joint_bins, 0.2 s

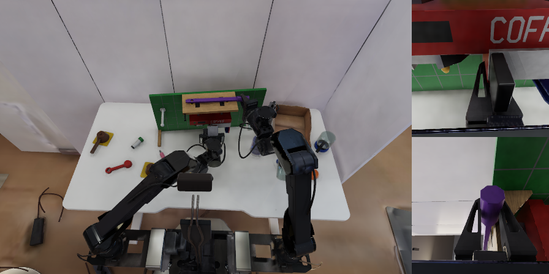R joints 16 124 -58 -66 5 91, 529 -160 260, 93 36 -2, -2 0 -100, 22. L joints -50 157 -93 -66 56 2, 488 -32 127, 99 11 -2, 11 -99 -2, 4. Camera -170 -31 992, 57 2 -82, 3 -100 0

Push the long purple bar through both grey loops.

125 128 129 127 131 128 0 128 128 128 128 128 128 0
